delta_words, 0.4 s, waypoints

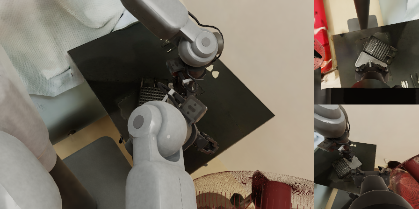R 124 675 320, 38 84 39, 71 1 -71, 89. L 76 797 489, -13 99 1, -40 -6 91, 11. Camera 850, 1 86 52, 100 -1 0

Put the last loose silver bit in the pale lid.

L left 34 up 40 away 47 tipaway 10 cw 19 tipright 2 close 1
